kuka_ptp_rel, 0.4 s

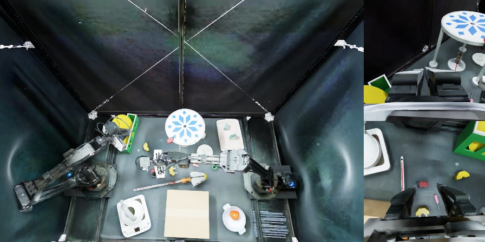R joints -8 37 -22 11 43 -23, 56 155 83, -6 52 -85, 99 15 2, 55. L joints 42 -52 53 7 25 -8, 204 262 270, 62 -64 -46, -71 -70 1, 0. Camera -204 -2 1250, 43 0 -90, 1 -100 1

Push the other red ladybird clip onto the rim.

R: PTP_REL {A1 0.21, A2 1.63, A3 -0.84, A4 -0.08, A5 -0.84, A6 0.24}
R: GRIP(55.6)
